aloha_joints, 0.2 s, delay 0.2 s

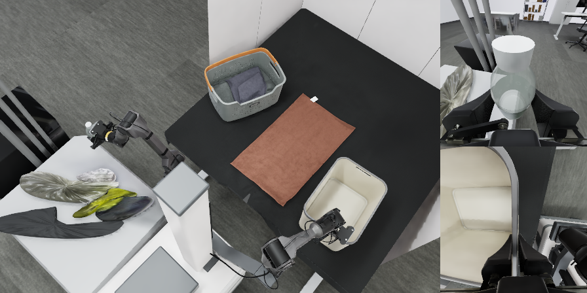R joints -18 67 -51 2 71 68, 200 -364 194, 15 2 -99, -99 -6 -15, 8. L joints 106 127 -50 2 -44 -3, -126 789 44, -22 86 -46, 97 25 0, 61. Camera -403 -318 1751, 34 30 -89, 67 -74 1
[1.852, 2.210, -0.866, 0.028, -0.773, -0.053, 0.61, -0.322, 1.171, -0.885, 0.028, 1.234, 1.194, 0.08]

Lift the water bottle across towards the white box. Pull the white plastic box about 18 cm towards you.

[1.737, 2.047, -0.770, 0.044, -0.713, -0.068, 0.20, -0.320, 1.091, -0.898, 0.023, 1.243, 1.193, 0.56]
